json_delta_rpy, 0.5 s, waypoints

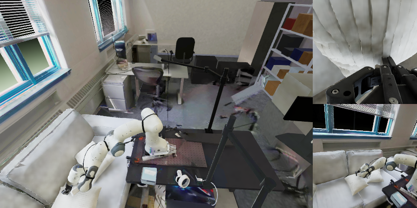R 709 338 113, 44 21 -87, 39 84 39, 0. Camera -103 888 1506, 6 -81 -59, -100 -7 0

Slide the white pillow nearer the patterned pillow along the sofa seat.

{"arm": {"position": {"x": -76.9, "y": 16.9, "z": 0.1}, "rotation": {"roll": -1.2, "pitch": 5.7, "yaw": 0.3}, "grip": 0.00}}
